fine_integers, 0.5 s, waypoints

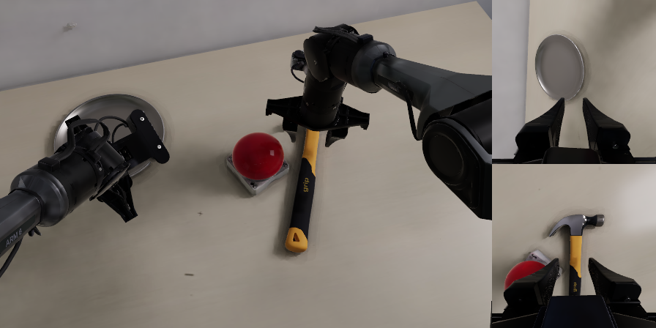R 433 -229 58, 9 -2 -100, -41 -91 -2, 52. L 428 117 89, 51 10 -86, -80 -30 -51, 31. Camera 14 -4 710, 51 -13 -85, -25 -97 0
43254,-22866,5810,30659,-6522,1513,5248,42805,11688,8938,-22037,15601,-5181,3134

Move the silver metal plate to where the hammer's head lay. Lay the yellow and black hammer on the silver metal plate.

43410,-23483,5184,30448,-6586,1324,5168,43361,10354,6666,-21364,16218,-4541,3034
